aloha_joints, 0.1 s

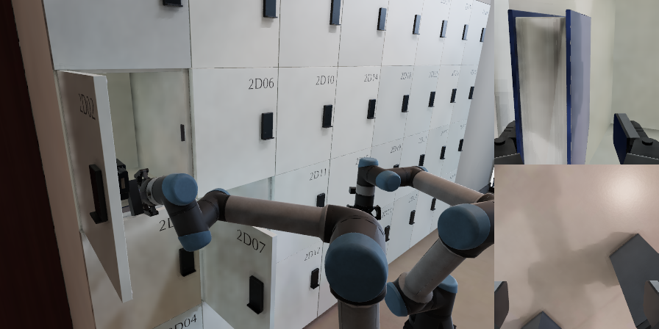R joints -205 -116 116 -88 -89 17, 328 -248 207, -3 4 -100, -67 -74 -1, 85. L joints -150 -83 83 -158 -118 -79, 587 607 505, 94 0 -34, 34 0 94, 50. Camera -333 959 888, 73 -62 -30, -65 -76 0
[-2.620, -1.441, 1.451, -2.754, -2.055, -1.379, 0.59, -3.575, -2.018, 2.031, -1.538, -1.550, 0.297, 1.00]

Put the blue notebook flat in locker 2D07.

[-2.618, -1.439, 1.441, -2.763, -2.059, -1.386, 0.12, -3.575, -2.018, 2.031, -1.538, -1.550, 0.297, 1.00]
